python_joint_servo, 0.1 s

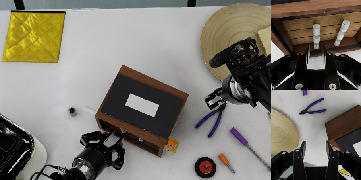R joints 111 -38 -39 84 -56 44 1, 423 -215 216, 23 13 -96, -49 87 0, 47. L joints -22 20 -16 -89 -53 4 -26, 359 50 50, 64 -49 -59, -61 -79 0, 29. Camera 101 5 1175, 33 -1 -94, -3 -100 0
right.servo_j([1.938, -0.655, -0.676, 1.459, -0.969, 0.764, 0.024])
right.gripper.move(0.047)
left.servo_j([-0.378, 0.345, -0.283, -1.548, -0.918, 0.078, -0.446])
left.gripper.move(0.029)

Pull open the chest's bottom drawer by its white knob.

right.gripper.move(0.048)
left.servo_j([-0.365, 0.343, -0.292, -1.547, -0.913, 0.086, -0.441])
left.gripper.move(0.030)
